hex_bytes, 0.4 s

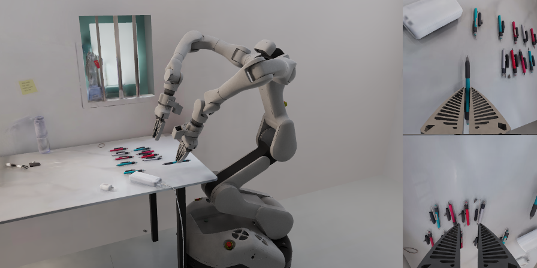R -246 693 1861, -31 94 -13, 41 0 -91, 38. L -115 761 1700, -38 90 23, -36 -37 85, 8. Camera 810, 0 34 94, 100 0 0

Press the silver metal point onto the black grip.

7FD7FE802800800800ABB87D7F5844A3C7DE877FFF
